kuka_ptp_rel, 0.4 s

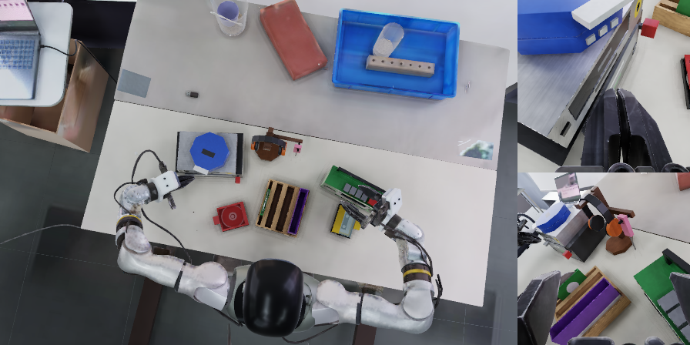R joints -59 -110 84 -12 110 -2 52, 268 -181 183, 51 81 -30, 65 -59 -49, 77. L joints -60 92 -108 22 -87 -43 -59, 264 251 99, 46 -74 -49, -86 -51 -5, 0. Camera 106 41 1333, 16 2 -99, 14 -99 0

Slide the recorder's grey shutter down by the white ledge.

R: GRIP(78.6)
L: PTP_REL {A1 1.12, A2 -0.89, A3 -0.07, A4 1.83, A5 -3.29, A6 1.36, A7 0.05}
